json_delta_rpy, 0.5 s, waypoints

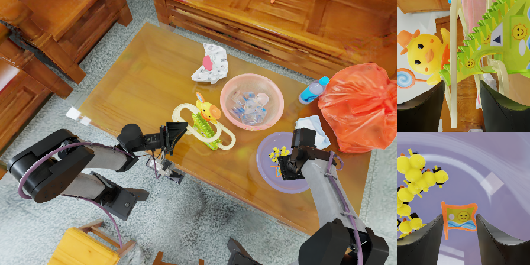R 385 -263 240, 13 -31 -94, -86 -50 5, 41. L 336 146 350, 58 -81 -10, -4 9 -99, 44. Camera 151 -3 986, 29 14 -95, 44 -90 0

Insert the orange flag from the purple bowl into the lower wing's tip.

{"right": {"position": {"x": 13.8, "y": 17.1, "z": 134.6}, "rotation": {"roll": 2.1, "pitch": -4.8, "yaw": 2.3}, "grip": 0.40}, "left": {"position": {"x": -14.5, "y": 13.0, "z": 10.4}, "rotation": {"roll": -0.1, "pitch": -2.3, "yaw": -1.2}, "grip": 0.49}}
